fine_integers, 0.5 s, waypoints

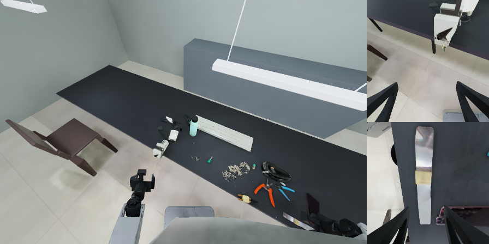R 85 -645 55, 1 0 -100, 88 -48 1, 50. L 328 299 136, 78 7 -63, -1 -99 -13, 89. Base. Camera 158 61 916, 60 0 -80, 0 -100 0
8544,-64455,5489,26990,16004,95,5005,32773,29887,13588,-27329,1051,-13027,8934,0,0,0

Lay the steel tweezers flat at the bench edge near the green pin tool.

8454,-64695,4182,26827,16351,-44,5124,32773,29887,13587,-27329,1051,-13027,8933,-14,-4,-5
